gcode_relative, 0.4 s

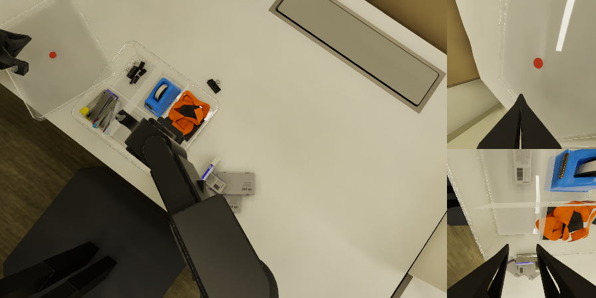R 426 -66 84, 5 -1 -100, 100 -1 5, 45. L 431 412 53, 70 1 -71, -71 0 -70, 0. Camera 432 -232 832, 10 7 -99, 60 -80 0

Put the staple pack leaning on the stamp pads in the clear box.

T1 G91 G1 X0.5 Y-54.3 Z0.8 A-0.2 B1.3 C0.0 S52.4
